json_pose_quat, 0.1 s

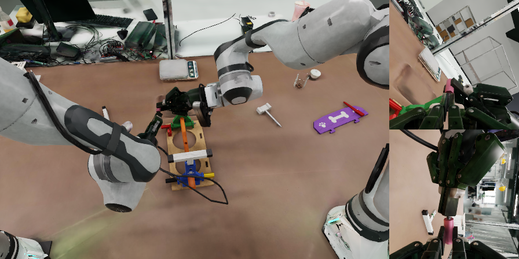R 426 62 205, 8 96 -27, 0 27 96, 13. L 384 73 201, 95 -30 -10, -6 -49 87, 6. Camera -202 3 857, 62 -6 -79, -10 -99 0
{"right": {"position": [0.426, 0.062, 0.205], "rotation": [0.031, 0.023, 0.797, 0.603], "gripper": 0.013}, "left": {"position": [0.384, 0.073, 0.201], "rotation": [0.425, 0.688, 0.276, 0.520], "gripper": 0.006}}

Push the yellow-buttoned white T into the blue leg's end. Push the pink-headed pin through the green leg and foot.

{"right": {"position": [0.426, 0.063, 0.205], "rotation": [0.030, 0.023, 0.796, 0.604], "gripper": 0.000}, "left": {"position": [0.383, 0.074, 0.200], "rotation": [0.424, 0.688, 0.276, 0.520], "gripper": 0.027}}
